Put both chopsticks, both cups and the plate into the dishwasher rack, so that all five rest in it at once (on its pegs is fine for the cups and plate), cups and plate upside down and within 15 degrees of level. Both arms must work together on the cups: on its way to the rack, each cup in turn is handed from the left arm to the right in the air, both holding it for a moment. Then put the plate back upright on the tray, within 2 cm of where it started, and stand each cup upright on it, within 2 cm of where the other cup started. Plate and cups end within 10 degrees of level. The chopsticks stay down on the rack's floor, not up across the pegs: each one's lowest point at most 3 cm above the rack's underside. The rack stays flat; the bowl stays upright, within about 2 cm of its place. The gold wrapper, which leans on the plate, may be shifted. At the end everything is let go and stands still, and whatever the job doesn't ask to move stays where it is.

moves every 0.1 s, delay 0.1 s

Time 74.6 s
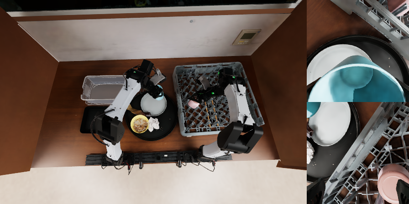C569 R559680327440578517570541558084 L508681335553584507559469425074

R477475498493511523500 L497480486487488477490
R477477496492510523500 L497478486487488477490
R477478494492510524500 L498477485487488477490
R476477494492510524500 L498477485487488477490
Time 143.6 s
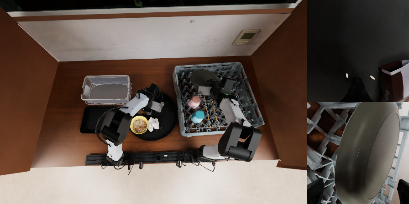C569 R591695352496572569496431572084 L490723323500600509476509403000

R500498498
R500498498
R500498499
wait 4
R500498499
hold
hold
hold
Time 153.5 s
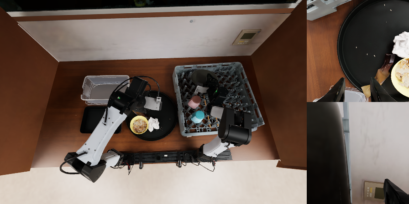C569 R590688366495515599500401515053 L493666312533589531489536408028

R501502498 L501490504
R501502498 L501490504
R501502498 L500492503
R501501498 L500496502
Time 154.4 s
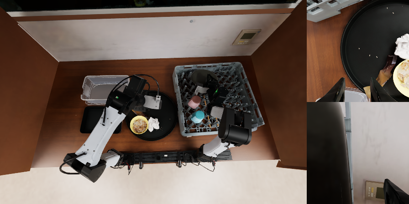C569 R590689366495516598500401516053 L493663313536588532490538408028

hold
R500498500
R500498500
R500497500501500500492
R500497500502500500492
R500496499503500500483
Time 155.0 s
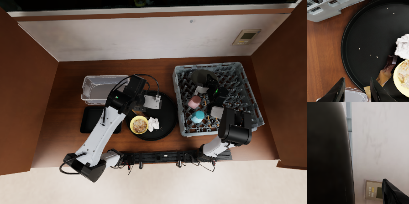C569 R590689365495517598500401517046 L493663313536588532490538408028

R500495499504500500486
R500496500504500500480
R500497500504500501486
R500500500502500501488
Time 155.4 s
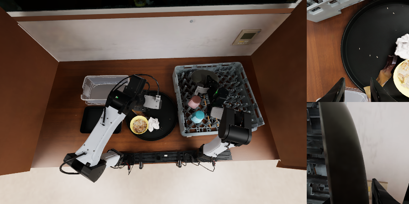C569 R590687365495512599499401512020 L493663313536588532490538408028

R500503500501500502494
R500503501501500501482
R500503502500500501483
R500502502500500501484
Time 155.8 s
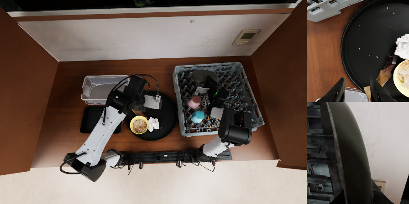C569 R590687365495511599499401511017 L493663313536588532490538408028

R500502502
R500502502
R500502502
R500502502
R500498502
R500494502
R500483503
R500472503
R500459503
R500447504504500500490
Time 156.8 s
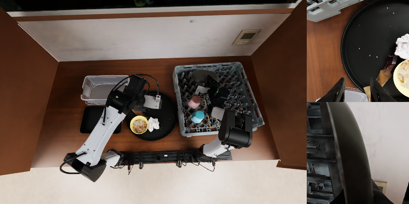C569 R590685364495516599501401516017 L493663313536588532490538408028

R500434506506500499490
R500424507509500499490
R500422506510500498490
R500428504509500498490
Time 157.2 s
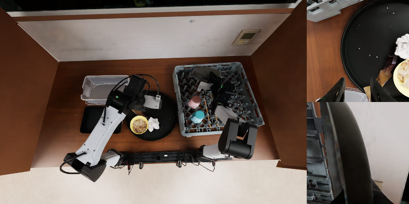C569 R590671365495517598502402517017 L493663313536588532490538408028

R500442503508500498490
R499451502508500498490
R499462502507500499490
R499468502506500499490
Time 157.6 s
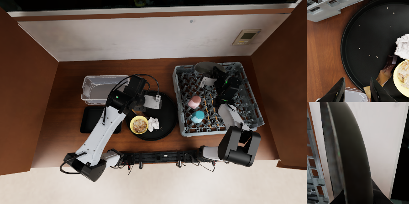C569 R590663365495516599502401516017 L493663313536588532490538408028

R499470502506500499490
R499471501507500498490
R499471501507500498490
R499471501507500498490
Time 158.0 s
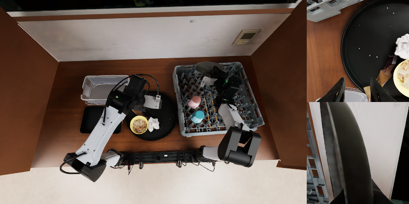C569 R590663366495517598502401517017 L493663313536588532490538408029

R499471501507500498490
R499471501507500498490
R499471501507500498490
R499474501506500498490
R500483501504500499490
R500494501
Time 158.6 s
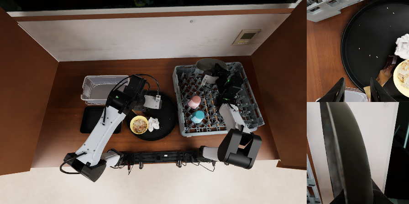C569 R590656366495511599501401511017 L493663313536588532490538408028

hold
hold
R501500501498502521490
R501500501497504543490
R500500501496505561490
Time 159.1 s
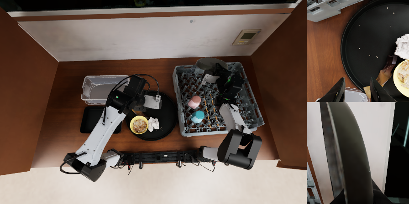C569 R590656366495511599515402512017 L493663313536588532490538408029

R500500501495506569490
R500500501494506574490
R500500501494507576490
R500500501494507577490
